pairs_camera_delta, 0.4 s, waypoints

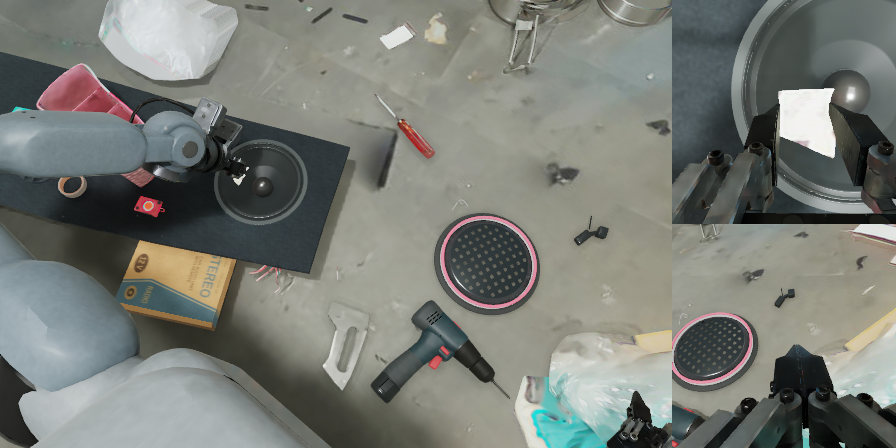R 458 263 782, 35 -51 79, 90 41 -14, 0. L -212 -119 1092, 14 3 99, 90 42 -14, 32. Camera 1039, 0 -33 -94

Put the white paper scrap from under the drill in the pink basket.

R: position x=+0 y=+0 z=+0 rotation rx=+0.0 ry=-0.1 rz=+0.0 | L: position x=-102 y=-110 z=-72 rotation rx=+12.3 ry=+8.1 rz=+0.5 grip=-10
